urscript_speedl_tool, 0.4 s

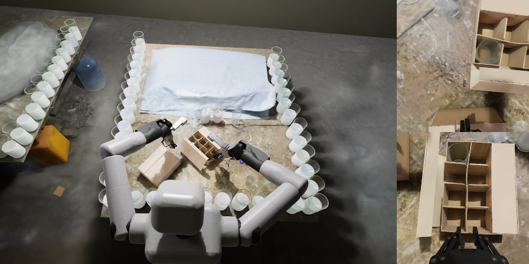R 134 1218 585, -33 88 34, 72 0 70, 21. L -138 1217 629, 6 100 7, 78 0 -63, 0. Camera 1320, 2 85 52, 100 -2 0

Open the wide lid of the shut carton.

speedl(in_tool([0.000, 0.000, 0.000, 0.00, 0.00, 0.00]), a=5) # right
rq_move(178) # right
speedl(in_tool([-0.025, 0.003, 0.082, 0.00, -0.01, 0.00]), a=5) # left
rq_move(255) # left
